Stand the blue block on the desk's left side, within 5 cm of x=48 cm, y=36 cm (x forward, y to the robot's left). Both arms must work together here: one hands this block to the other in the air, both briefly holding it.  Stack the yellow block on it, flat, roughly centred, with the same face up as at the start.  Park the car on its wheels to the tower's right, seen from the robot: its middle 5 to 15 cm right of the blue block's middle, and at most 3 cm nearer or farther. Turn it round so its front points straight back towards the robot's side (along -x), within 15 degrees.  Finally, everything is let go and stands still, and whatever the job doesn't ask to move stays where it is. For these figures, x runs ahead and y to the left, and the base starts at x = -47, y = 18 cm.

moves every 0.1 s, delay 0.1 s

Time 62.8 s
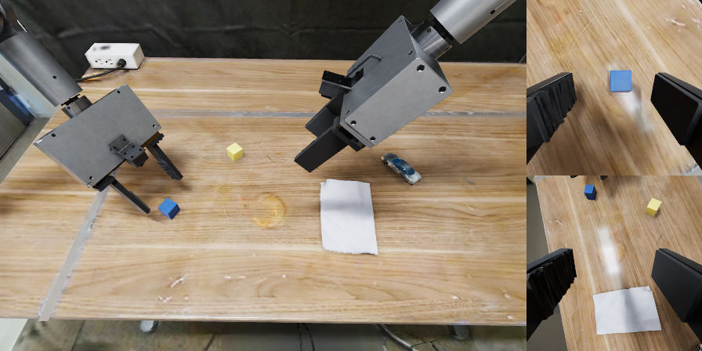C554 R518567311448586501528516595072e621490284 L456596309545586475450501413071e366558298 E500554

L527504534507507503500e542494517
L530505537508509505500e550491517
L532505537508509507500e557488515
L532503534509510509500e561485511
L530502530510511510500e562483506
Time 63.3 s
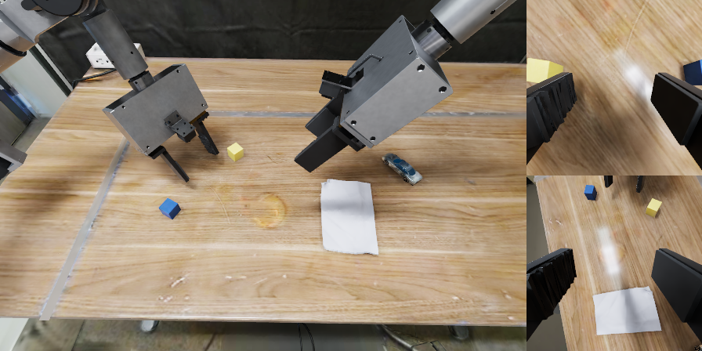C554 R518567311448586501528516595072e621490284 L470599329533593482437507422071e391554306 E500554

L527500526510510511500e562481501
L522497521509509513500e559480496
L518494516508509513500e556480492
L514491512508508511500e547483489
L510491508507506509500e537486489
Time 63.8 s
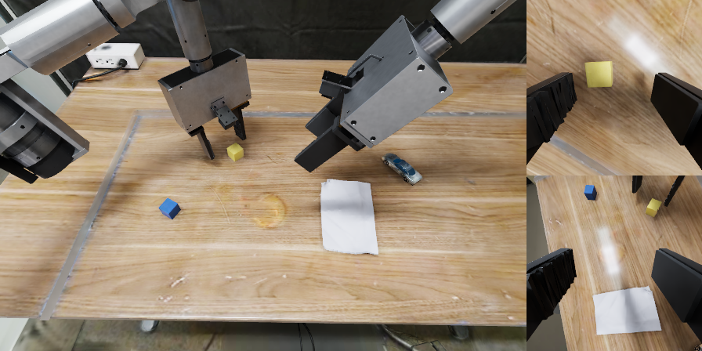C554 R518567312448586501528516595072e621490284 L482598341508600496422503437071e421544305 E500554

L506492505504505507500e528489490
L503495503502503505500e518493493
L502498501e508497497
hold
hold
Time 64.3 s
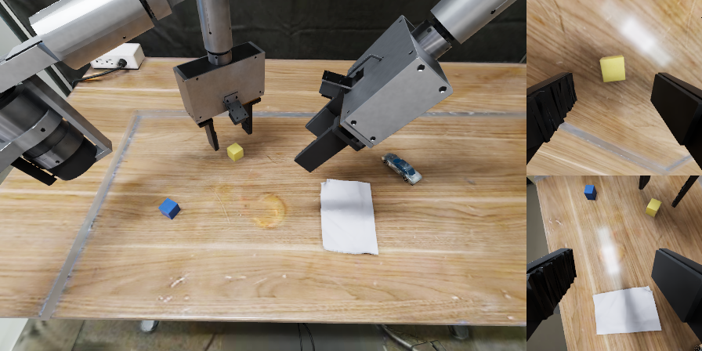C554 R518567312448586501528516595072e621490284 L484595343500600500419500441071e431541302 E500554

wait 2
L500506500500498500500
L499512500500495500500
L499515499500494500484
L499515500500495500484
L499514500500495500481
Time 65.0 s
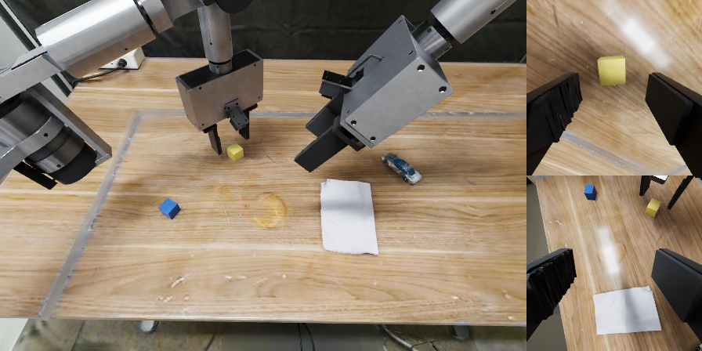C554 R518567312448586501528516595072e621490284 L483600343500600500424500435057e429544302 E500554

L499514500500494500485
L499511500500497500490
L499507499500499500494
L500503499500500500482
L500501500500500500483
